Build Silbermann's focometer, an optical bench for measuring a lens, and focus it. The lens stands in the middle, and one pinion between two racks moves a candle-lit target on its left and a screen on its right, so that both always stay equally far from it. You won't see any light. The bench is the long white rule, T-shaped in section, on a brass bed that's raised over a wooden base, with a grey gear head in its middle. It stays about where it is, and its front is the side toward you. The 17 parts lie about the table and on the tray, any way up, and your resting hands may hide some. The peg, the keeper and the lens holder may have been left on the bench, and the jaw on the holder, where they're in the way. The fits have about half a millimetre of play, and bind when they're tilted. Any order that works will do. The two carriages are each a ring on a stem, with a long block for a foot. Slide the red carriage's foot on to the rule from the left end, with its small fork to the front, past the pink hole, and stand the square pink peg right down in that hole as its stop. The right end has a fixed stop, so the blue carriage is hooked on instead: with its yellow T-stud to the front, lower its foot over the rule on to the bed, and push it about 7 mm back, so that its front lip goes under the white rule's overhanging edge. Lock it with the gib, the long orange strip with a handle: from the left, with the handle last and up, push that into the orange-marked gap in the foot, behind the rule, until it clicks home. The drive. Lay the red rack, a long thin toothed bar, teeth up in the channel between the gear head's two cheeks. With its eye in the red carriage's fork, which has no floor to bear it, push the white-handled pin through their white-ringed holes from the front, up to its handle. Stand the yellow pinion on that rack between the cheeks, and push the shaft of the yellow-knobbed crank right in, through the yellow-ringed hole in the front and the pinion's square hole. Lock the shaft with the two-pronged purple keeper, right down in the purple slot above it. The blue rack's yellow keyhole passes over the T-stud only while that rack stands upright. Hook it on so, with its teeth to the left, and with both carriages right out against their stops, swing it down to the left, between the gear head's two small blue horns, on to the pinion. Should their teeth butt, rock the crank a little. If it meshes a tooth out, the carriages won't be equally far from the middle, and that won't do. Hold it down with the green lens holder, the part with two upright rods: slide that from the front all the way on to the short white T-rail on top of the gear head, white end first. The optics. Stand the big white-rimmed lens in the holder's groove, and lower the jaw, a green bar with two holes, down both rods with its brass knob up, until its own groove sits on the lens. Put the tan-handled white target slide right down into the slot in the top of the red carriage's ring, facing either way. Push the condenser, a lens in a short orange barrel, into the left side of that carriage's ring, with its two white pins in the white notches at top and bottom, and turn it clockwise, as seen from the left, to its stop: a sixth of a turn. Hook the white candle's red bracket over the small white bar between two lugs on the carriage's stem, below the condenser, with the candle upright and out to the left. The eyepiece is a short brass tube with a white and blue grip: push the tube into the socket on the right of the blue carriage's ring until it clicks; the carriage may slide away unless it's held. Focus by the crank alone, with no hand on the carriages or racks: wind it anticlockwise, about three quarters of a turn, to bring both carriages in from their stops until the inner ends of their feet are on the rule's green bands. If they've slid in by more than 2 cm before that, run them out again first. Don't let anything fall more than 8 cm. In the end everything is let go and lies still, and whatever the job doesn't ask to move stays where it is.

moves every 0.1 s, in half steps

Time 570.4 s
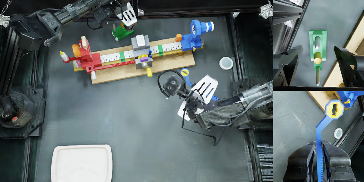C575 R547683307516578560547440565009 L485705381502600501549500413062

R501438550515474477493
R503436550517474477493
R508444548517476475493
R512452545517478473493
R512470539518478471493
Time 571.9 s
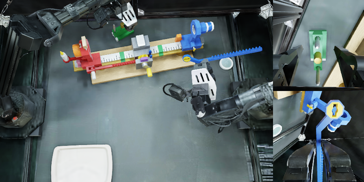C575 R556675328518536592456420540008 L485705381502600501549500413062

R507506520516476463493
R507506518516476463493
R507506518518476463493
R507504516516478463493
R507504516516478463493
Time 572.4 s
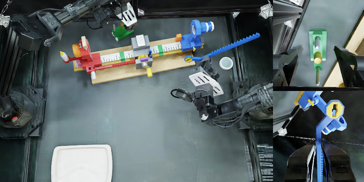C575 R558676332511522597429433523008 L485705381502600501549500413062

R505504516516478463493
R505504514516478463493
R505504512516478461493
R505504512516478461493
R503504510516478461493
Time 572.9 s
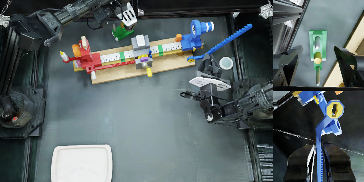C575 R559677335500510599411455505009 L485705381502600501549500413062

R503504510516478459493
R504506508516478459493
R504506508516480459493
R504506508516480461493
R504506508516480461493
